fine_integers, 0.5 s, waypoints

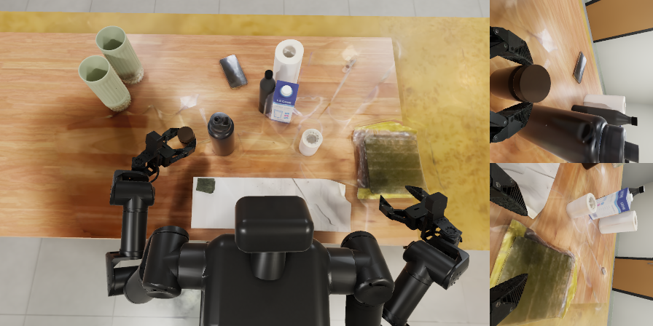R 265 -442 136, 75 31 -59, 36 -93 -3, 95. L 470 272 90, 71 -53 -46, -60 -80 0, 62. Camera 6 41 1210, 30 1 -95, 2 -100 -1
26513,-44222,13594,-25995,-4684,-13115,9460,47026,27162,9040,23077,-7656,14064,6186

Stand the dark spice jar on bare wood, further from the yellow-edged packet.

26513,-44222,13594,-25995,-4684,-13115,9460,47124,28684,9871,23118,-7518,14350,3989
